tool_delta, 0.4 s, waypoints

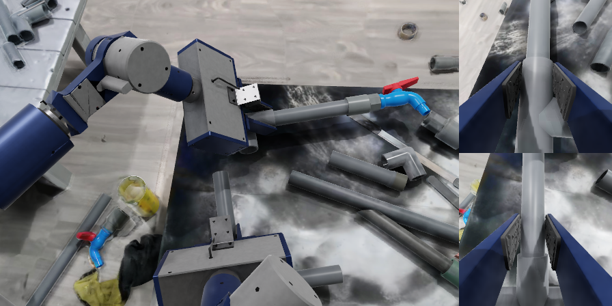R -58 599 127, -6 87 50, 99 -1 13, 26. L 4 602 328, 59 80 14, 14 7 -99, 32. Camera 661, -9 91 40, 100 9 0

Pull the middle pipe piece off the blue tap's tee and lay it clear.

R484470502500500500474 L500500500500500500468
